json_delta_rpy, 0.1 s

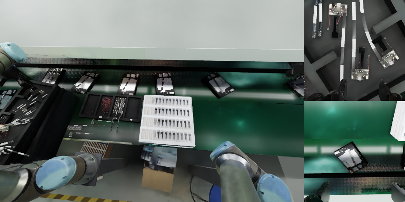R 373 -469 543, 46 0 -89, 0 100 1, 88. L 423 788 307, -1 5 -100, 63 77 3, 49. Camera 80 5 886, 43 7 -90, 7 -100 -4

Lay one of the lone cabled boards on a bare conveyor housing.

{"left": {"position": {"x": 0.2, "y": 0.7, "z": -7.5}, "grip": 0.57}}
